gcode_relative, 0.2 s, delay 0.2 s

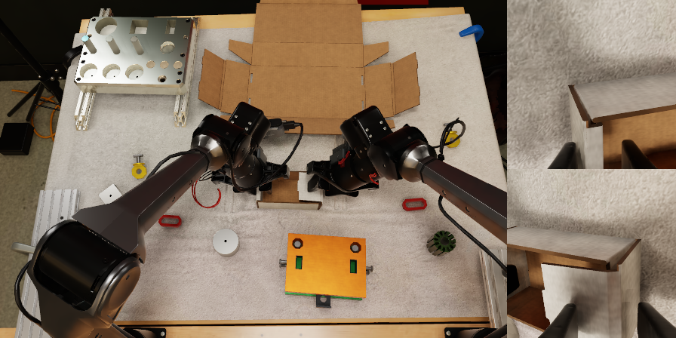R 291 -45 52, 1 50 -86, -6 -86 -50, 34. L 298 71 37, -3 -26 -97, -4 -97 26, 24. Camera 11 33 853, 37 6 -93, 0 -100 -7

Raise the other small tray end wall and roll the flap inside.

T1 G91 G1 X0.4 Y1.3 Z-7.0 A-6.7 B0.1 C-0.1 S26.0
T2 G91 G1 X0.6 Y2.7 Z2.4 A-2.0 B0.2 C0.4 S24.1
